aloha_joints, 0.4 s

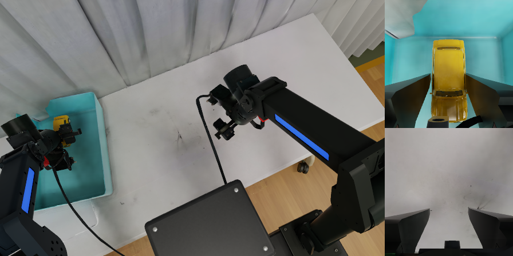R joints 5 108 72 -48 -9 -12, 358 -190 143, 11 14 -98, -31 94 10, 61. L joints 6 138 98 -20 10 -164, 566 291 87, 53 -10 -84, -19 -98 0, 44. Camera 186 7 844, 28 -12 -95, -40 -92 0
[0.113, 2.403, 1.708, -0.345, 0.177, -2.870, 0.52, 0.085, 1.886, 1.260, -0.835, -0.154, -0.217, 0.72]

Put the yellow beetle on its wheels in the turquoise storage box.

[0.112, 2.517, 1.659, -0.185, 0.177, -2.874, 0.00, 0.085, 1.886, 1.260, -0.835, -0.154, -0.217, 0.71]
